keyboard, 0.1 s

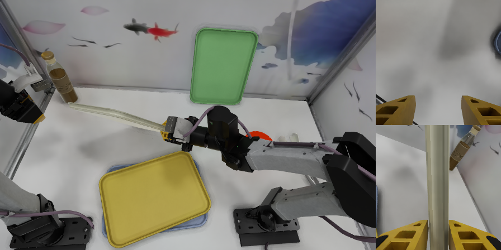R -21 537 356, -90 27 35, 18 -49 85, 16. L -387 522 380, 40 91 10, 68 -22 -70, 41. Camera 707, 7 82 57, 100 -9 0

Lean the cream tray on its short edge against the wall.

R> d4 f4 s4 i4 q1 l2 x16 L> x1
